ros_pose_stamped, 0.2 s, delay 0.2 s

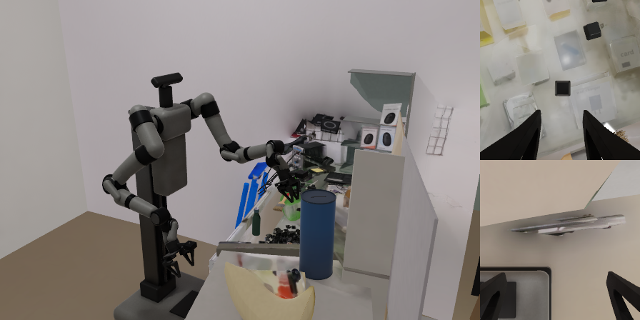R 318 -282 -200, 50 1 -87, 0 -100 -1, 89. L 636 85 48, 48 -10 -87, -21 -98 -1, 36. Base. Camera 1266 -1454 825, -47 81 -34, 86 50 0
right_pose: {position: {x: 0.3179, y: -0.2816, z: -0.2003}, orientation: {x: -0.966, y: -0.001, z: -0.258, w: 0.005}}
right_gripper: {position: 0.0893}
left_pose: {position: {x: 0.6357, y: 0.0848, z: 0.0483}, orientation: {x: 0.962, y: -0.103, z: 0.254, w: 0.023}}
left_gripper: {position: 0.0363}
base: {forward: 0.0000, left: 0.0000, turn_left: 0.000}

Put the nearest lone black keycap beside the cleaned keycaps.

right_pose: {position: {x: 0.3179, y: -0.2815, z: -0.2003}, orientation: {x: -0.966, y: -0.001, z: -0.257, w: 0.005}}
right_gripper: {position: 0.0899}
left_pose: {position: {x: 0.6456, y: 0.0810, z: 0.0482}, orientation: {x: 0.959, y: -0.105, z: 0.263, w: 0.024}}
left_gripper: {position: 0.0370}
base: {forward: -0.0001, left: 0.0000, turn_left: 0.001}
